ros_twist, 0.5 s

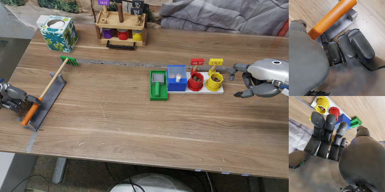R 504 -178 256, -5 72 -69, 95 24 18, 40, tips -71 138 237, -72 189 235, -92 134 186, -105 129 162, -108 128 139. L 473 519 53, -25 -74 -62, 11 62 -78, 40, tips -75 136 220, -73 188 220, -36 153 135, -15 153 131, 1 157 123. Camera 98 48 786, 54 7 -84, 12 -99 0

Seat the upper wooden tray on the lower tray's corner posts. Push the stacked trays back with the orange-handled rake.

right_twist: {linear: {x: 0.000, y: 0.000, z: 0.000}, angular: {x: 0.00, y: 0.00, z: 0.00}}
right_gripper: {position: 0.042}
right_thumb: {thumb_x: 0.000, thumb_y: 0.000, thumb_z: 0.000}
right_index: {index_x: 0.000, index_y: 0.000, index_z: 0.000}
right_middle: {middle_x: 0.000, middle_y: 0.000, middle_z: 0.000}
right_ring: {ring_x: 0.000, ring_y: 0.000, ring_z: 0.000}
right_little: {little_x: 0.000, little_y: 0.000, little_z: 0.000}
left_twist: {linear: {x: 0.006, y: 0.057, z: 0.049}, angular: {x: -0.02, y: 0.02, z: -0.01}}
left_gripper: {position: 0.042}
left_thumb: {thumb_x: 0.000, thumb_y: 0.000, thumb_z: 0.000}
left_index: {index_x: 0.000, index_y: 0.000, index_z: 0.000}
left_middle: {middle_x: 0.000, middle_y: 0.000, middle_z: 0.000}
left_ring: {ring_x: 0.000, ring_y: 0.000, ring_z: 0.000}
left_little: {little_x: 0.000, little_y: 0.000, little_z: 0.000}
